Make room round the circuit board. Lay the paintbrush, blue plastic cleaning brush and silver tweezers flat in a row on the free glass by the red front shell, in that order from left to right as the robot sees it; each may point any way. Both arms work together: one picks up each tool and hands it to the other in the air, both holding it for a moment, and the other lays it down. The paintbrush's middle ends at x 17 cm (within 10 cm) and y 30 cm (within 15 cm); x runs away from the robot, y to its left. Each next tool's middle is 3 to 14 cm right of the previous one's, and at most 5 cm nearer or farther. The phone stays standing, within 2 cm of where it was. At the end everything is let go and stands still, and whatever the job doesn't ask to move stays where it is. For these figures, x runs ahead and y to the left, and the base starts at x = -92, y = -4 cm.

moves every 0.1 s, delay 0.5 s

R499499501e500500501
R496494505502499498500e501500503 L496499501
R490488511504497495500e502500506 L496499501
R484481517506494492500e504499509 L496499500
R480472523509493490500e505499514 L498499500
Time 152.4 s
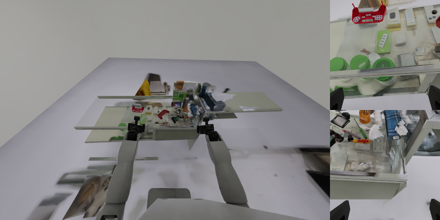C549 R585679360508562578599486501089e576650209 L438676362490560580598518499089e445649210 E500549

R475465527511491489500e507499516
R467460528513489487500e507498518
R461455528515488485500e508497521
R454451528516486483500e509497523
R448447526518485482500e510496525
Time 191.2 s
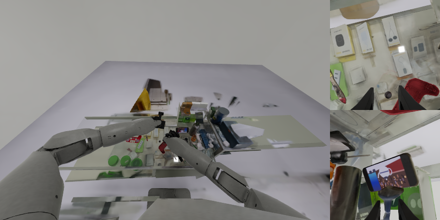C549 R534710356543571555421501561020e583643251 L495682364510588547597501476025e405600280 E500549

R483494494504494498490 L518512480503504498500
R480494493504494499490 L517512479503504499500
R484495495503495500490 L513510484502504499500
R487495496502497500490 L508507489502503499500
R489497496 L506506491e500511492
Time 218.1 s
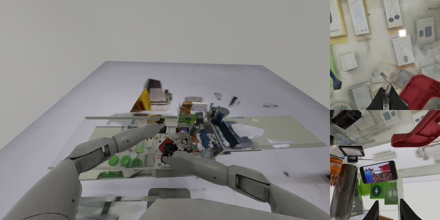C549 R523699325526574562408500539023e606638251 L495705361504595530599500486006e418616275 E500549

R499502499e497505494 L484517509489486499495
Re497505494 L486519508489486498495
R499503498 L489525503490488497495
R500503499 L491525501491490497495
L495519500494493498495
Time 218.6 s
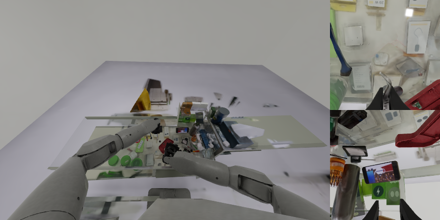C549 R524699325526574562408500539023e608638250 L484716361499600508600500509006e425617279 E500549

L499516500497497499495
L502515501
L501514500
L500512500e513509498
L500510500e512508497
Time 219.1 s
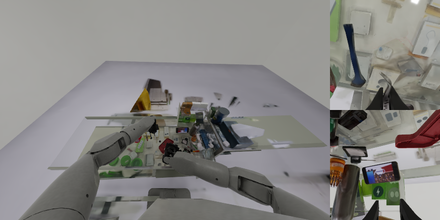C549 R524699325526574562408500539023e608639249 L476725364501600491595501530006e436619282 E500549

Re497505495 L502509498
Re497505494 L503510495
R499502498 L502511497
R499503498 L501508499
L502506499
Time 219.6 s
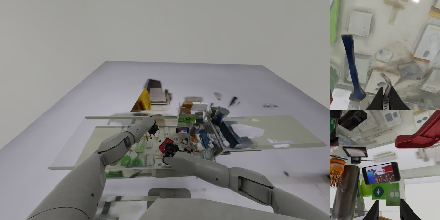C549 R524699325526574562408500539023e608639249 L475729366503600491595501532006e442620283 E500549

L502506500
L501505500500500500523
L501505499500500501523
L500504498500500501518
L501503499
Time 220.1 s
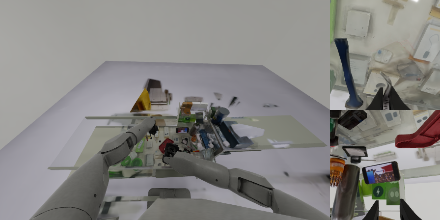C549 R524699325526574562408500539023e607639248 L475732365503599490595500532006e445621283 E500549

L501503499
L501503499
L501502499
L500502499
hold
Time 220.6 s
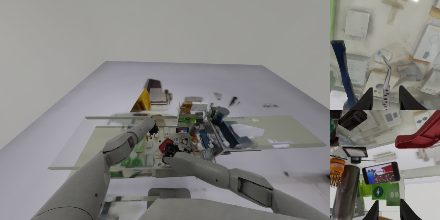C549 R524699325526574562408500539023e607640247 L476733365503599490595500532027e447621283 E500549

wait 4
L500502500
hold
L500502500
L500502500
L499502500
hold
hold
hold
L500497500
L500492500
L503485500
L498480501
L494466499506503501500
L492453497511506503500
L489444490515510503500e428490474
L484440486517511504500e425484472
